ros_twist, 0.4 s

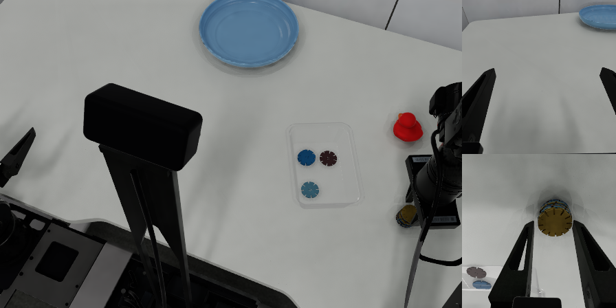R 259 -291 35, 1 0 -100, -92 -40 -1, 36. L 123 325 116, 100 -3 -3, -3 -100 -6, 97. Camera -92 -132 690, 45 18 -87, 37 -93 0

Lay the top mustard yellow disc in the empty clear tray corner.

right_twist: {linear: {x: 0.000, y: 0.000, z: -0.003}, angular: {x: 0.00, y: 0.01, z: 0.00}}
right_gripper: {position: 0.027}
left_twist: {linear: {x: 0.000, y: 0.000, z: 0.000}, angular: {x: 0.00, y: 0.00, z: 0.00}}
left_gripper: {position: 0.097}
